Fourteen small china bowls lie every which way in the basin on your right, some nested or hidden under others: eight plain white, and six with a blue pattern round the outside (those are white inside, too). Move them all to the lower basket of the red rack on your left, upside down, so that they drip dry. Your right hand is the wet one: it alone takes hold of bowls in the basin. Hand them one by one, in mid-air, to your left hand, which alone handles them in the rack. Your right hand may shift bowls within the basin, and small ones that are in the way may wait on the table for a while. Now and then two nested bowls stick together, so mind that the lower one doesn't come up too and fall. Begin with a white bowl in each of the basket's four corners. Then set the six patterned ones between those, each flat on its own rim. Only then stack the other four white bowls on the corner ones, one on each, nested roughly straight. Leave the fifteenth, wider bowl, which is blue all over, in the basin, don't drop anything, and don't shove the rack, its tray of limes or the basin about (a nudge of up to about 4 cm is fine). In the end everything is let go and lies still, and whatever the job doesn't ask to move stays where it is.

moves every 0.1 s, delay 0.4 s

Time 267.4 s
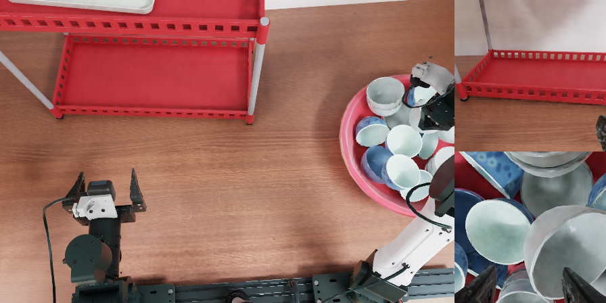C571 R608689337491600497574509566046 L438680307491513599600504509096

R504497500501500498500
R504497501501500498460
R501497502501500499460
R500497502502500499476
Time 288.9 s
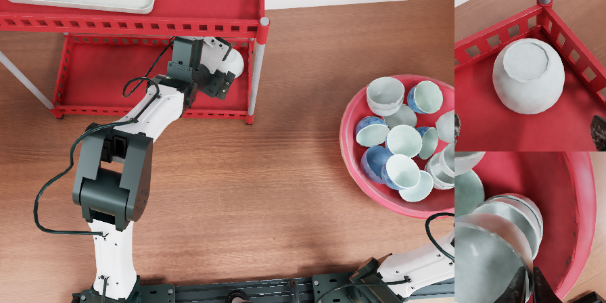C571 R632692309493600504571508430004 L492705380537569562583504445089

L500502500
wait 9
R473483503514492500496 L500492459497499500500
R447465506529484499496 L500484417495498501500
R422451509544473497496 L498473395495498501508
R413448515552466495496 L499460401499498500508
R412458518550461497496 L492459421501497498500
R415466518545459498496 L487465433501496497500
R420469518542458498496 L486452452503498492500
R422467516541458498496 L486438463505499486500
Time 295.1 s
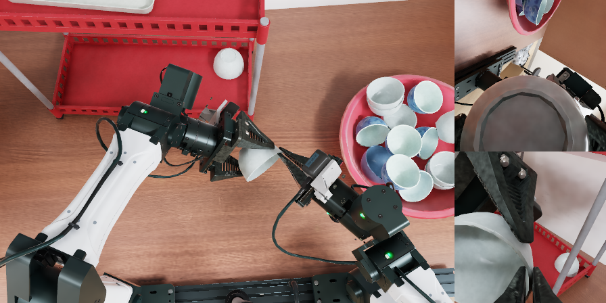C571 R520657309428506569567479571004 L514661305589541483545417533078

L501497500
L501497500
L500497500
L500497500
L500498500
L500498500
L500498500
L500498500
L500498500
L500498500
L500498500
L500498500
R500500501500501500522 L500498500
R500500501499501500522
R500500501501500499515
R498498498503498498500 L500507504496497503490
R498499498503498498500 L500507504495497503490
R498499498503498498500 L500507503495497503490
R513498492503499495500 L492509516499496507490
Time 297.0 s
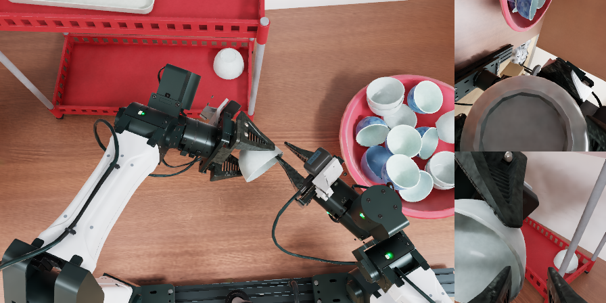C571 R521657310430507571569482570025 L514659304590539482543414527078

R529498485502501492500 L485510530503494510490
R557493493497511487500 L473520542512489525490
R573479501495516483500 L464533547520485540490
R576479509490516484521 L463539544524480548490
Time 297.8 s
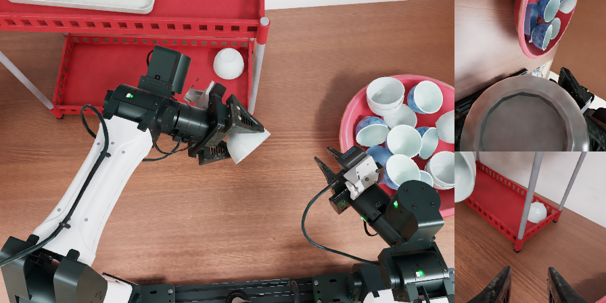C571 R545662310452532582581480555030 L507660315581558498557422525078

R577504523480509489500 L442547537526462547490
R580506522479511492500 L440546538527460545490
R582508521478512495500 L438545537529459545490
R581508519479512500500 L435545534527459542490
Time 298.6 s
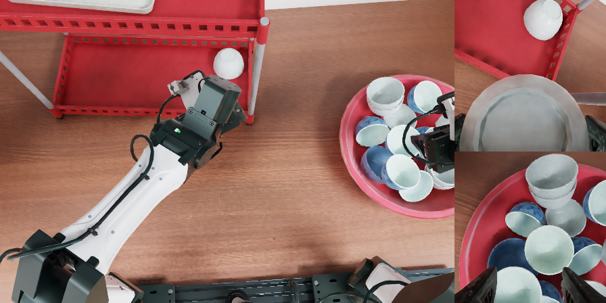C571 R598671323483582555595499531046 L490681342505574567587464534078

R546502513493511508500 L409513546490492514490
R521504510496507506500 L423510548489498509490
R504506509498503505500 L431513546489502507490
R495503505499501504500 L433523540486503507490
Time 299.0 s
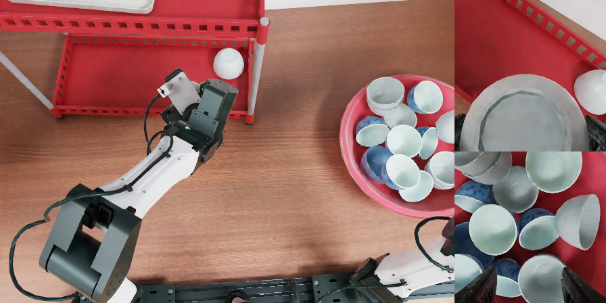C571 R623675329481592535598514516046 L470691355468560573581477554078

R497499505 L432531537484502507490
R497497506 L431531538486502506490
R497497505 L431527539488502505490
R497498505 L441524534490502505490
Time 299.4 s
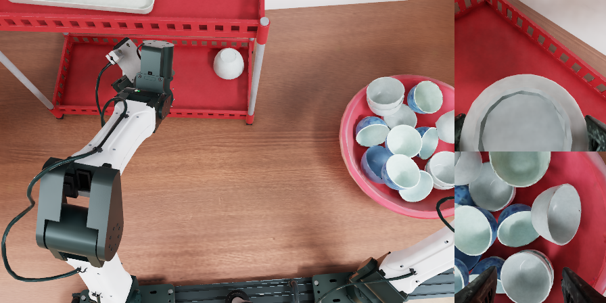C571 R631678330478593530597521508046 L442692372460563567578484561078

R497498505 L450522528491502505490
R497498505 L469519518493501505490
R497498504 L481517511494499505490
R497499503 L490515503494498504490
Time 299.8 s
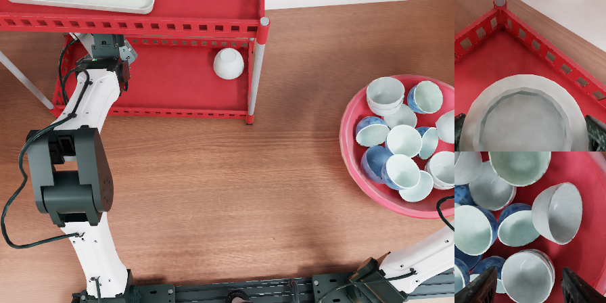C571 R631678330477593529597521508046 L419698386460570560578491562078

R498499502 L493515500495498504490
R499500502 L493515497496498504490
L493516496495498504490
L492516496495497505490
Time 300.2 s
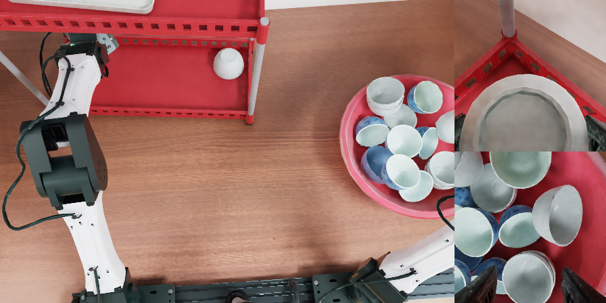C571 R630678331477593530597521508046 L410699393461571558579493561078

L492516496495497505490
L492514496496497505490
L493508496497497504490
L495502498499498503490
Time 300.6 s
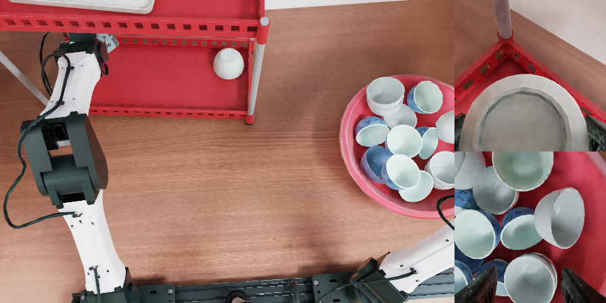C571 R630678331476592530597522508046 L410699394462572558579493561078

L497499499
hold
hold
hold
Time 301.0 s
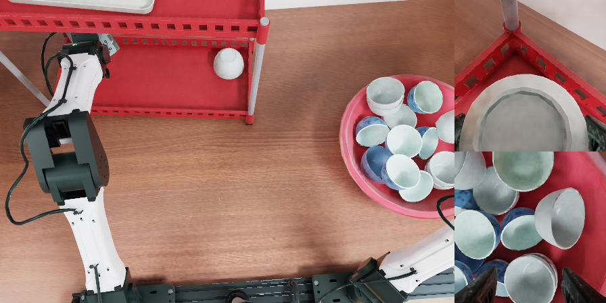C571 R630678331476592530597523508046 L408703393458572555578498562078

hold
R506516501510481503500 L499518499500499498490
R512533501520461507500 L496535499500497497490
R514542500526455507500 L495544496499497497490
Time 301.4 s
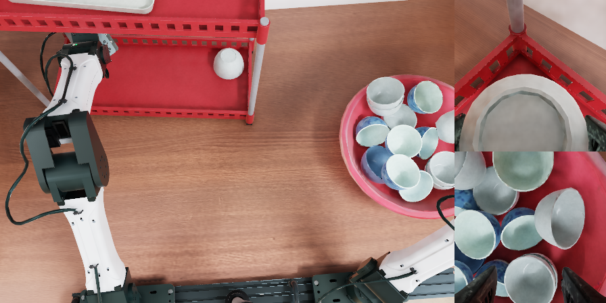C571 R630678332476592530597523508046 L407703393457572554578499563078

R516541499530458504500 L495550491496497496490
R502524501523472501500 L496535494497498498490
R491512503515484500500 L498517501500500499490
R484506506507493500500 L499507501
R479505508503497501500 L500505499
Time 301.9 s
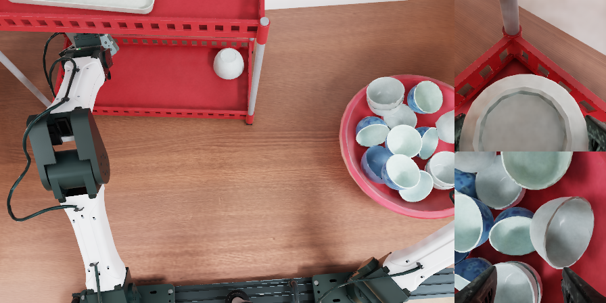C571 R633690332458585533588529538046 L406708395456570557577497563078

R479503510 L500506498
R482502508 L500506498
R495500501501502498500 L500506498
R506499495499504496500 L500506498
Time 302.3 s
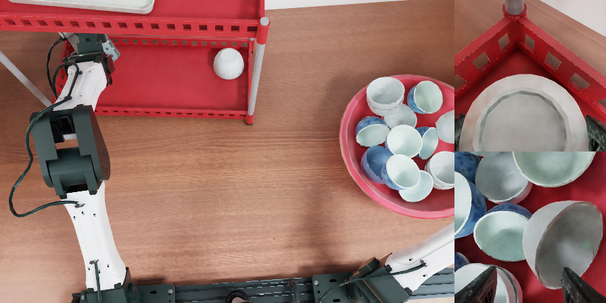C571 R632697333451579536580524556046 L406713395456570556577497564078

R507496494499503496500 L500506498
R504495493499502497500 L500506498
R503494493499502498500 L501505498
R502494494 L502505498
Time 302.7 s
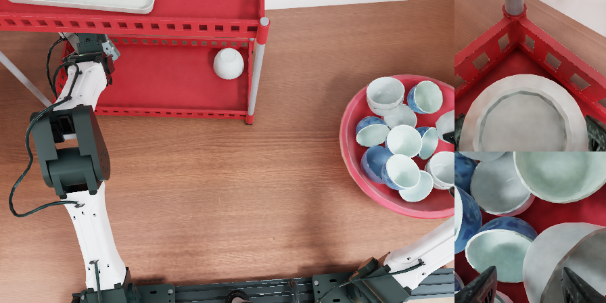C571 R628702336450579536579524557046 L405713395456570556577497564078

R502494494 L502504498
R503494494500501497500 L502504498
R502494494 L501502499
R503494496
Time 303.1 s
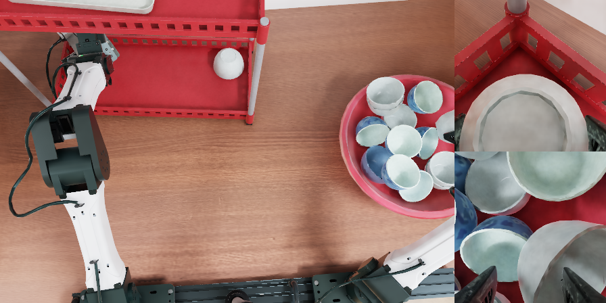C571 R629702336451579536579523556046 L405714395456570556577497564078

R502497497
R501500498
hold
hold
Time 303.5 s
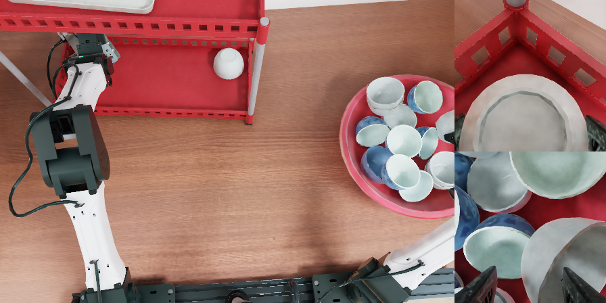C571 R629701335452580536580523556046 L405715395457571556577497564078

hold
R500500500500500500460 L500500500500500500514
R500500500500500500460 L500500500500500500512
R500500500500500500477 L500500500500500500510
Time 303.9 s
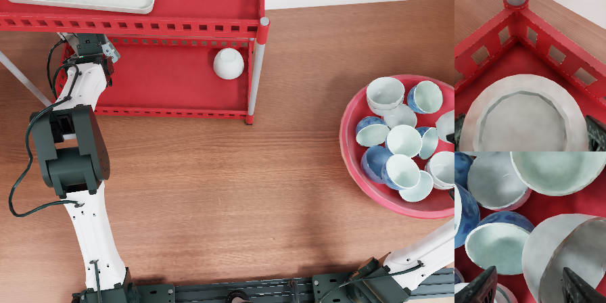C571 R629700335453581536580522555046 L405715395457571556577497564078

R500499500500500500493
R501499501501500500494
R501499501501500500494
R504482503502500498495 L506483497
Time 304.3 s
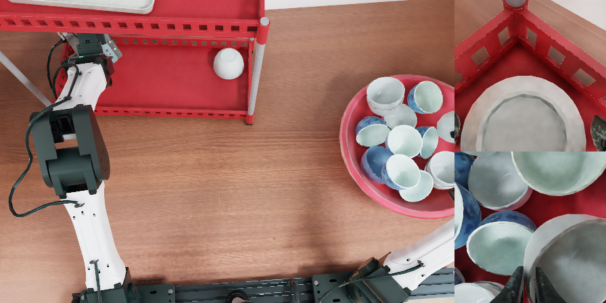C571 R629701335453581536580522555007 L405715395457570556577497564089

R506465505503500497495 L512466494502500501500
R506462505503500497495 L516460490503499502500
R502469504503500498495 L517452490505499502500
R498479501501500500495 L518450492506499503500
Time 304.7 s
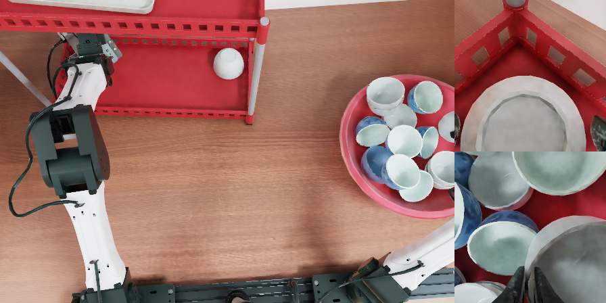C571 R629701334453581536580522555006 L405715395457570556577497564089

R497484501 L514456493506499503500
R499487502 L509469491504498502500
R500489503 L506477491503499501500
R500489503 L505479493503499500500
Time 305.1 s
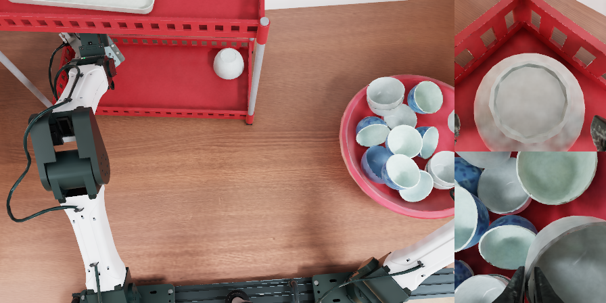C571 R630693335454581536581521555006 L408712391457572554577499564089

R500489503 L505477495504499500500
R500490503 L505474496505499500500
R500490503 L506473496505500500500
R500491503 L506472499506500500500
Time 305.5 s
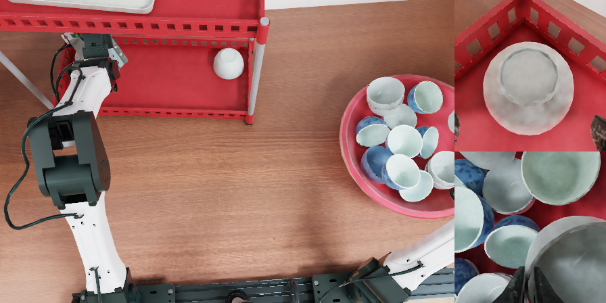C571 R630692334454581535581522555006 L411710387456572553577499564089

R499493503 L505472502506500501500
R499496502 L505472504506500501500
R498498502 L505472504506500501500
R498499501 L505472504506500501500
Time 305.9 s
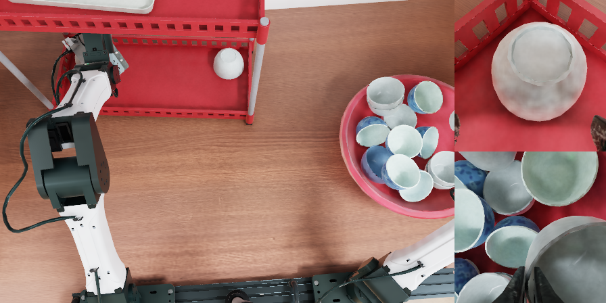C571 R630690334454581536581521555006 L411712384456574551577501564089

R498499501 L505472504506500501500
R498500501 L504475504505500501500
L502484503504500501500
L500495501
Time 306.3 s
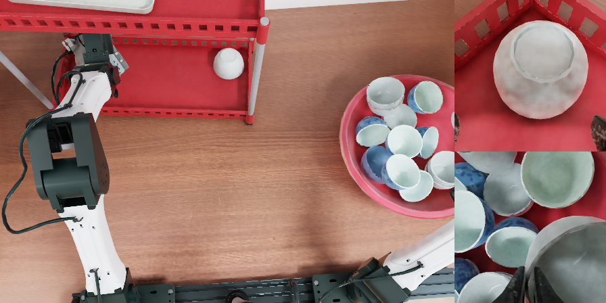C571 R630689335455581536581520555006 L411712383456574551576500564089

L499502499
L499504498
L499503499
L500503499
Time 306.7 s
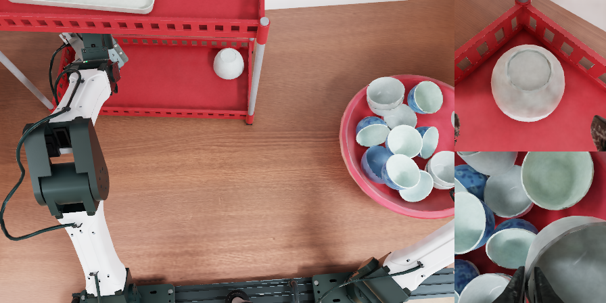C571 R630689335454581537581520555006 L413704385456570556577497564089

L500502499
L500502499
hold
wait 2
R468478491500512507495 L536488479508505489500
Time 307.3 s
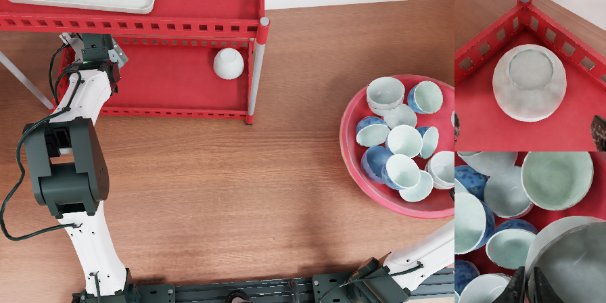C571 R630689335454581537581520555006 L412705385456570556577497564089

R435454483501525514495 L573475459517510479500
R416442483503531518495 L594463448521514472508
R411443490506532520495 L598454453523515470508
R413472494505528527495 L585464456517514469500
R415497493502525534495 L577478456509513469500
R416509492499518541495 L575485458500515465500
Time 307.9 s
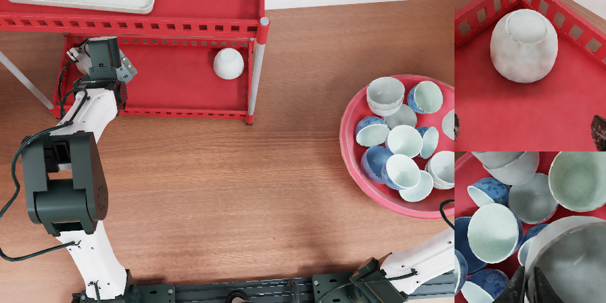C571 R622686330454579540585525547006 L420705377461570560578490562089

R415507491498514545495 L577484459494518462500
R418503491496507547495 L579477460487520457500
R420501489492503549495 L583472460482522455500
R425502488487497548495 L586466462478523454500
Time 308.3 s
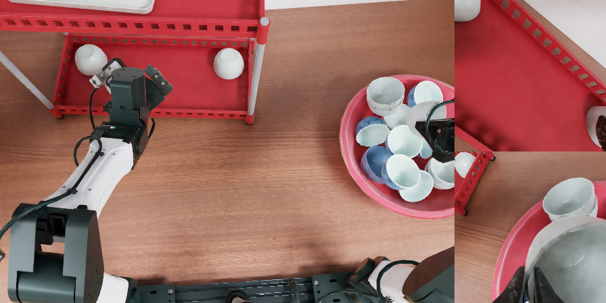C571 R590670327458563565591533527006 L451689359494560579577452542096

R429504487482493547495 L588454465478523453500
R435505487477490544495 L588457463473522455500
R439507487473488540495 L586465459467521458500
R447512490470487535495 L580471459465520463500
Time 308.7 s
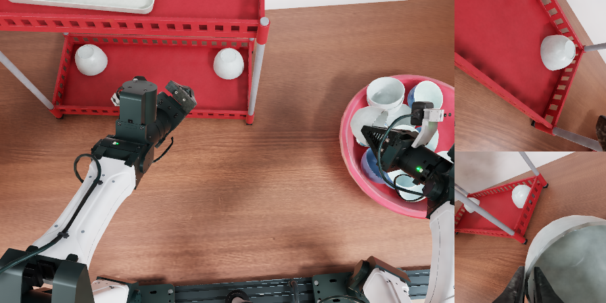C571 R563670325441537571574561530006 L474685344531568567561432541096

R453518495468487530495 L573477460463519467500
R464520499469489523495 L552483470470515476500
R471517500472491518495 L535485480478511483500
R483504504483496511495 L518490493488506490500
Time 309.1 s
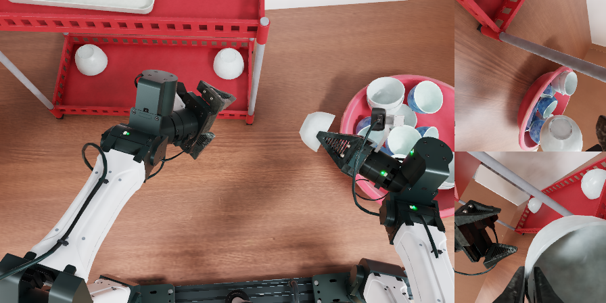C571 R540667321419513558540584537006 L499674332568562539540424551096

R490495508490499507495 L511494500495503495500
R496494509496501504495 L511504504497501498500
R498496510498502502495 L514512507498500500500
R500499511 L519521506496500501500
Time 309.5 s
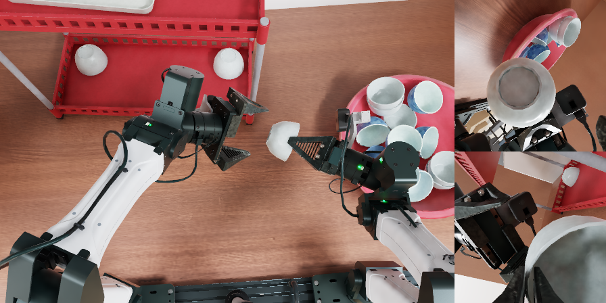C571 R527669319409504542515596523006 L514670322584553515531431565096

R500500511 L522530504494500502500
R500499511 L521529502494500502500
R500500511 L519527501493500502500
R499497508 L515522499494501501500
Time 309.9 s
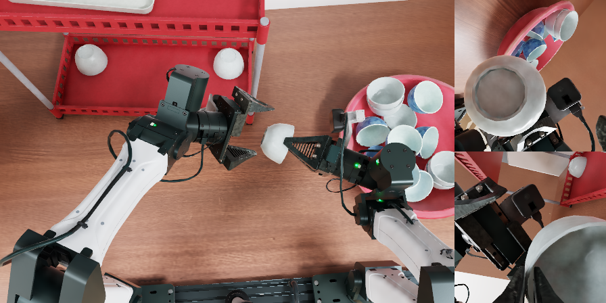C571 R526668318408502540510598518005 L517669323585550515530430565096

R497496506 L513519496494502501500
R496495504 L510512493495503500500
R497497504 L506506494496503499500
R499499504 L503506496497502499460
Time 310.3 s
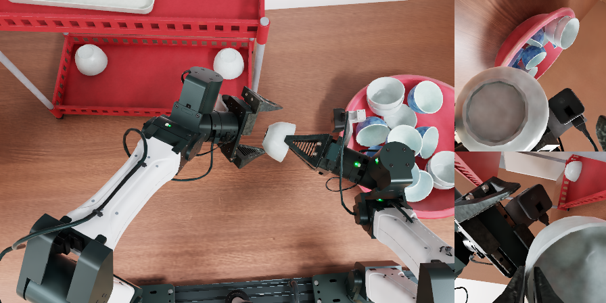C571 R526669320410503543510598516006 L521673325584552517529430565096

R500500503 L503506497497502499460
R499502500 L505501498498503498460
R499503498 L505500498498503498460
R499503498 L505500498498503498460
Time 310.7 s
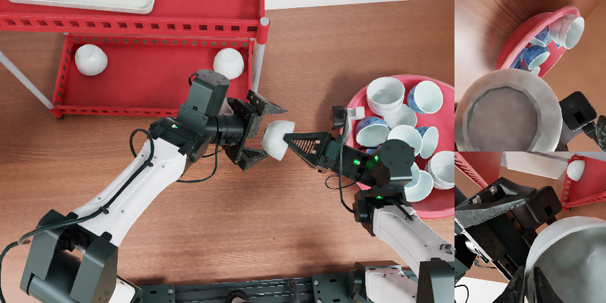C571 R526668320409502541510598517005 L523675324584552516530431566096

R499503498 L505500498498503498460
R499503498 L505500498498503498490
R499502499 L505500498498503498490
R499502498 L505499498499503498490
